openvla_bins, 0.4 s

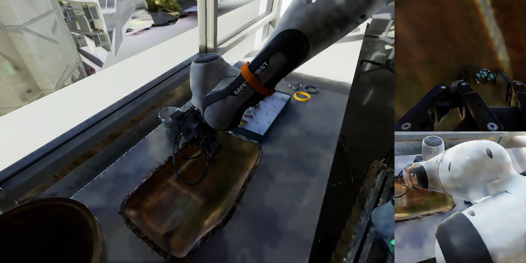R 37 76 749, 4 75 66, -45 -57 69, 39. Camera 574, -4 -75 -66

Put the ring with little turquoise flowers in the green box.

128 128 128 128 128 128 113
